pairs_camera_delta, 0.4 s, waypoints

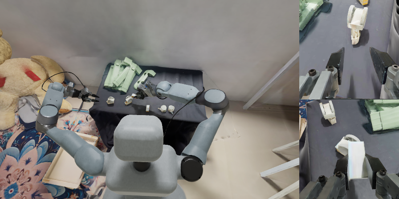R -113 -28 1247, -69 14 71, 37 -77 52, 24. L -411 -4 1270, 80 23 56, 16 81 -56, 37. Camera 1115, 0 -57 -82

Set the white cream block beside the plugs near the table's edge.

R: position x=-115 y=+44 z=-25 rotation rx=-0.1 ry=+5.6 rz=+8.1 grip=-24 | L: position x=+0 y=+0 z=+0 grip=+1
